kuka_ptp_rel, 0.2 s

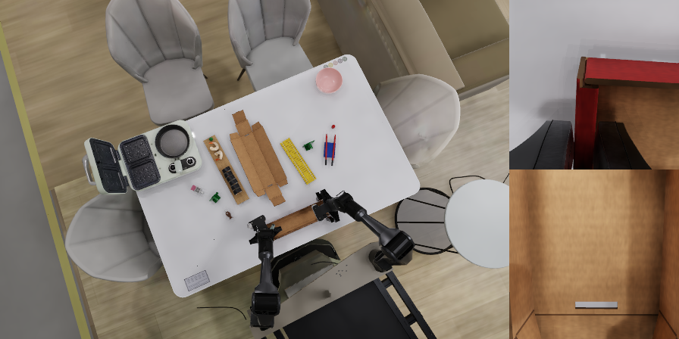R joints 17 101 -61 13 50 -81, 297 -164 26, -2 20 -98, 100 0 -2, 82. L joints -26 109 -68 -3 53 -24, 303 140 26, -2 0 -100, -2 -100 0, 9. Camera 401 135 1497, 13 -5 -99, -42 -91 -1

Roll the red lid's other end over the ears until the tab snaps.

R: PTP_REL {A1 -1.00, A2 -0.15, A3 0.17, A4 0.11, A5 0.14, A6 -1.07}
R: GRIP(83.4)
L: GRIP(0.0)
